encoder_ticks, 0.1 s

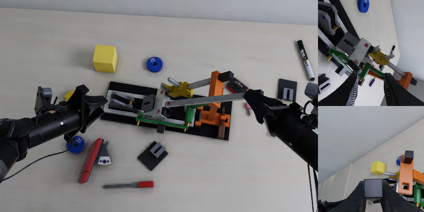R joints -2 63 -46 76 42 -31, 315 -174 320, 72 61 -32, 16 -59 -79, 17. L joints -3 75 -35 -84 35 11, 319 163 195, 62 -59 -52, 44 -29 85, 31. Camera -1 -14 951, 40 4 -91, 10 -99 0
2026,2769,1521,2910,2527,1695,17,2016,2905,1644,1090,2443,2176,31

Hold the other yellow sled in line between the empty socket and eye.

2026,2769,1521,2910,2527,1695,0,2047,2904,1666,1100,2430,2065,32
